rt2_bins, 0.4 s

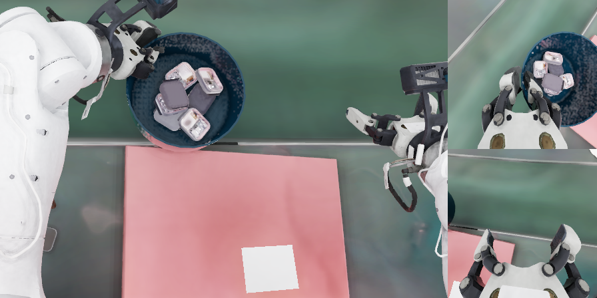R 456 -240 143, 81 12 -58, 14 -99 -1, 120. L 549 122 134, 45 -63 -63, -81 -59 1, 6. Camera 130 226 874, 32 -25 -92, -8 -97 23

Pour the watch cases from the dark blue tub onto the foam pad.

0 128 128 128 128 128 128 0 102 115 139 125 107 100 255
